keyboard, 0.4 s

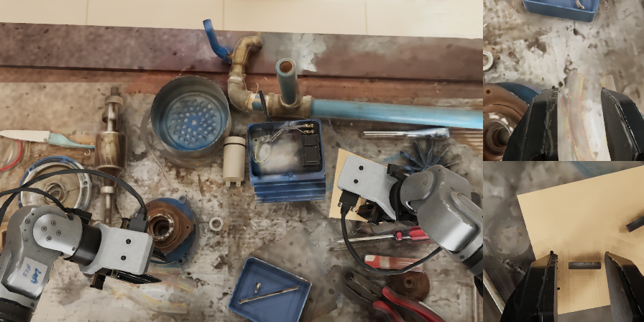R 120 846 186, -38 91 15, 39 1 92, 27. L -174 770 82, 65 74 -19, -22 -5 -97, 23. Camera 862, -7 96 29, 100 8 0

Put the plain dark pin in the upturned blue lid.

R> d1 r1 L> x1
